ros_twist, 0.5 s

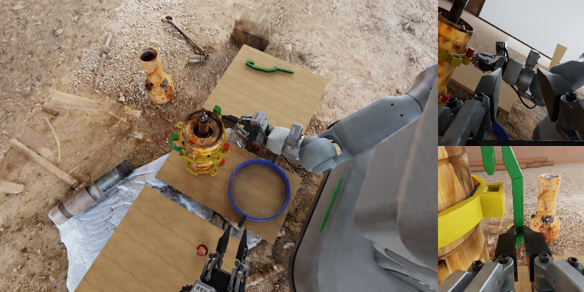R 422 -77 253, 99 2 -14, 3 -100 2, 9. L 234 200 371, 21 -98 6, -86 -15 50, 36. Camera 255 238 917, 18 -32 -93, -87 -49 0

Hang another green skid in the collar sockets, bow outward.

right_twist: {linear: {x: 0.001, y: 0.000, z: -0.025}, angular: {x: 0.00, y: 0.00, z: 0.00}}
right_gripper: {position: 0.000}
left_twist: {linear: {x: 0.000, y: 0.000, z: 0.000}, angular: {x: 0.00, y: 0.00, z: 0.00}}
left_gripper: {position: 0.036}
